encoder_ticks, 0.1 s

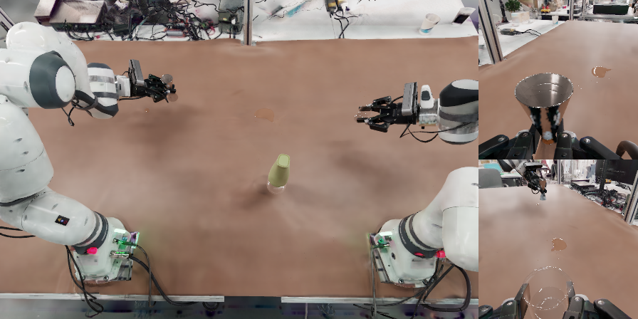R joints 70 -54 -89 -164 28 161 -120, 414 -404 187, 28 83 -48, 95 -29 5, 44. L joints -20 25 19 -126 -100 116 147, 579 328 126, 31 -85 -42, -94 -34 0, 19. Camera -162 23 1024, 42 2 -91, 1 -100 -2
2848,1429,1041,183,2371,3876,687,44,1822,2333,2260,609,905,3369,3723,19

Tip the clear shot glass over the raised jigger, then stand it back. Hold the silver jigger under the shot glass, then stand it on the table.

2776,1478,1007,162,2337,3794,667,3,1858,2345,2280,628,941,3324,3714,0
